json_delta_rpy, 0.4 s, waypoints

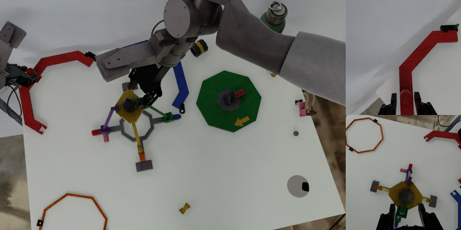R 459 51 219, -13 48 -87, 97 25 0, 43. L 655 342 51, 45 -29 -84, -67 -74 -10, 31. Camera 156 33 960, 31 -6 -95, -21 -98 0

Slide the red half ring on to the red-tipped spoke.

{"right": {"position": {"x": -0.1, "y": 0.0, "z": 0.1}, "grip": 0.62}, "left": {"position": {"x": 2.0, "y": -2.0, "z": -6.6}, "rotation": {"roll": -0.1, "pitch": 0.3, "yaw": 0.0}, "grip": 0.00}}
